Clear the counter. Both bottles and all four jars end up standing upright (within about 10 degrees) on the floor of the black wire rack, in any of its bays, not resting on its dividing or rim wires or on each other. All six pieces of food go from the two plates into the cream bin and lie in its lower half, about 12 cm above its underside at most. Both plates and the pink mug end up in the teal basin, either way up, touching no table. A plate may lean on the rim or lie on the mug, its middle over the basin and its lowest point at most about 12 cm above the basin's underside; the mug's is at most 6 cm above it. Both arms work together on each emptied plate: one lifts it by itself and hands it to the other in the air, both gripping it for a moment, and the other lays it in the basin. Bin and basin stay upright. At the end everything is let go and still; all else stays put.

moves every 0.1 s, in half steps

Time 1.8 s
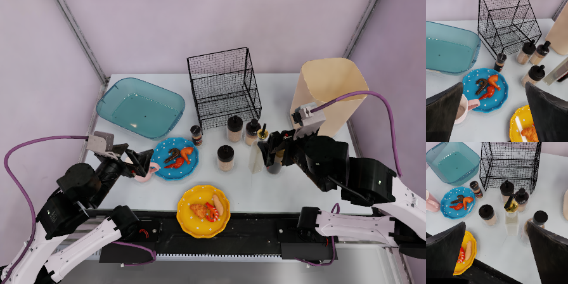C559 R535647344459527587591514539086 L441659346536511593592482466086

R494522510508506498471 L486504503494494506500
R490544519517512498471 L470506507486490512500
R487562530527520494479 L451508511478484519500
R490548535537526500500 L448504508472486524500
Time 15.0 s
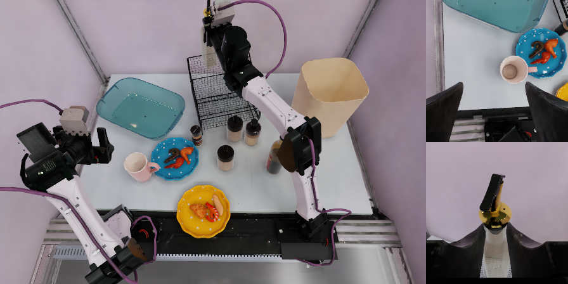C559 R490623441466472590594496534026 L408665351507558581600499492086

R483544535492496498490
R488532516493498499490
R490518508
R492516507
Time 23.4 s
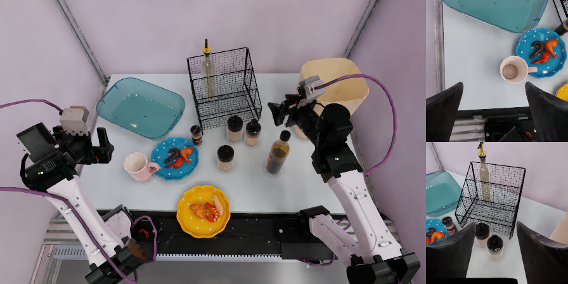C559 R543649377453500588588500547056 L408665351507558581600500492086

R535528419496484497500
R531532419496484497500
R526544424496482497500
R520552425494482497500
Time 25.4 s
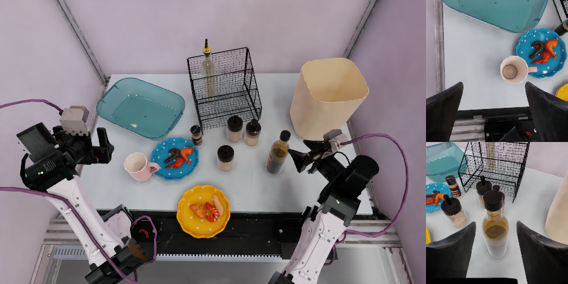C559 R558675354447504584585503553056 L408665351507558581600500492086

R491504491503494496500
R491500491503494496500
R492500493503496496500
R492500493503496496500
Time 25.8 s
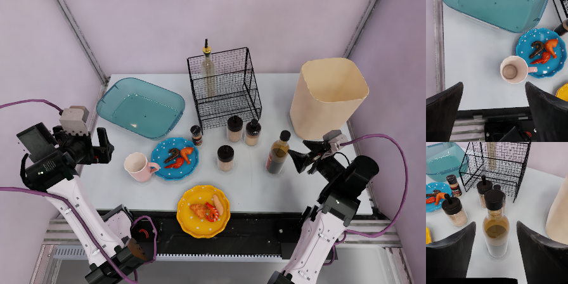C559 R558675354446504584584503554056 L408665351507558581600500492086

R494500494
R494500494
R495500496
R496500497
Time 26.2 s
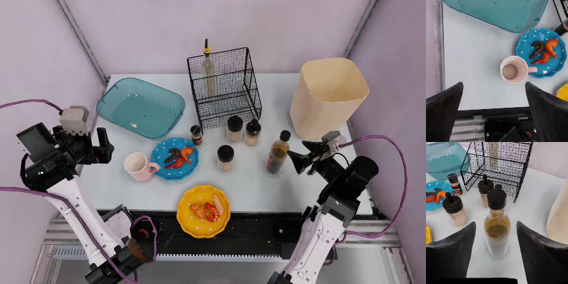C559 R557675353445504583583501555056 L408665351507558581600500492086

hold
hold
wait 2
R489502517
R478506535
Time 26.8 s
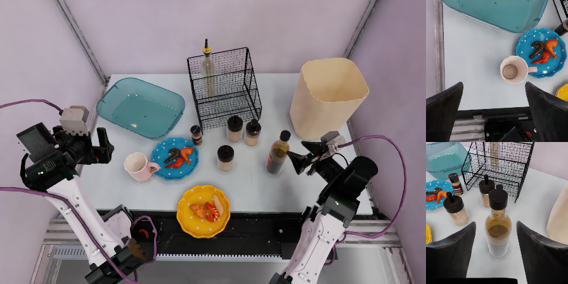C559 R555675353443504582582500557056 L408665351507558581600500492086

R483504535
R496504546499510503500
R509498554501518502500
R501498552502514504500
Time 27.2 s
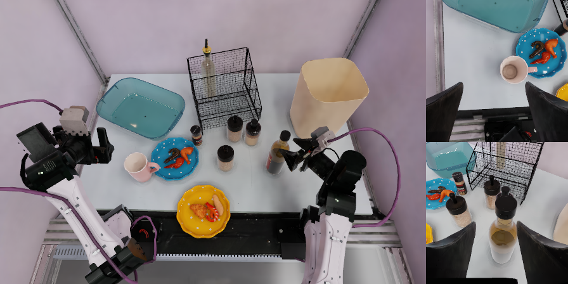C559 R551677357440506580580501560056 L408665351507558581600500492086

R501496543504512503500
R506492540504514503500
R506490536505512502500
R500490532506510503500
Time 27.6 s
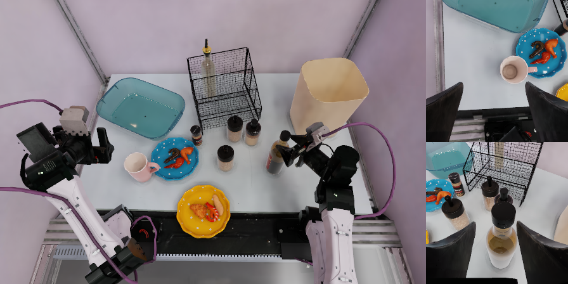C559 R549678361441507581581501559056 L408665351507558581600500492086

R500490530505508504500
R499490528505508504500
R499488528506508503500
R500488525506508503500
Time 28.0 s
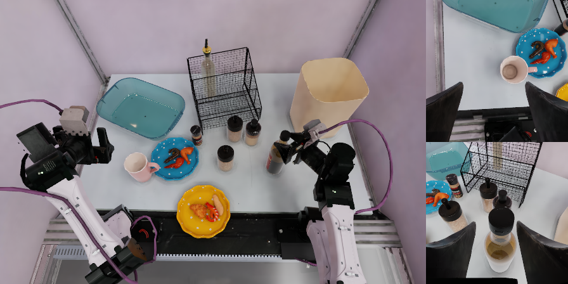C559 R548679363442507581581501558056 L408665351507558581600500492086

R502488520506506503500
R506486515505506504500
R504488511505506504500
R504488511505506504500
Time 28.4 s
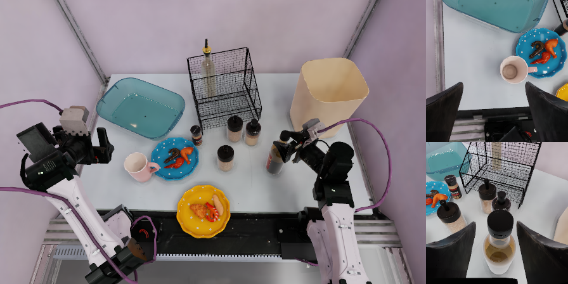C559 R548679364443507582582501557056 L408665351507558581600500492086

R504488511505506504500
R502490508
R501494506
R501498502501500502460
